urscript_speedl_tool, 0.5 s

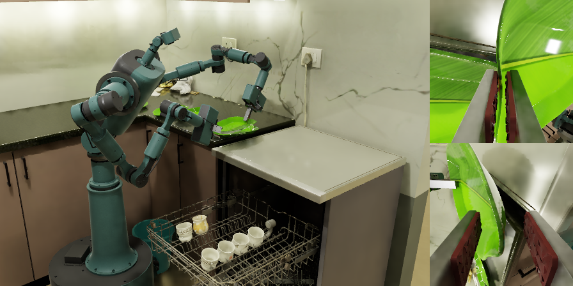R 14 584 1739, 50 50 70, -29 87 -41, 29. L 148 583 1925, -36 80 -48, -46 -60 -65, 4. Camera 671, 0 34 94, 100 0 0

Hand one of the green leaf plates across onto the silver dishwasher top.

speedl(in_tool([-0.001, -0.003, 0.002, 0.00, 0.00, 0.00]), a=5) # right
rq_move(255) # right
speedl(in_tool([-0.001, 0.003, 0.007, 0.00, -0.01, 0.00]), a=5) # left
rq_move(172) # left
